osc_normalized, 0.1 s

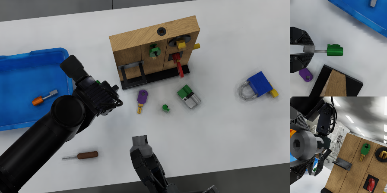R 299 44 217, 92 39 -2, 14 -37 -92, 60. L 471 121 91, 13 -8 -99, 55 -82 14, 16. Camera 233 38 1178, 22 -2 -98, -11 -99 0

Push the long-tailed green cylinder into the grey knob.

[-0.007, 0.000, 0.026, -0.103, -0.043, 0.042, 0.64, -0.026, 0.010, 0.039, 0.023, 0.027, -0.105, 1.00]
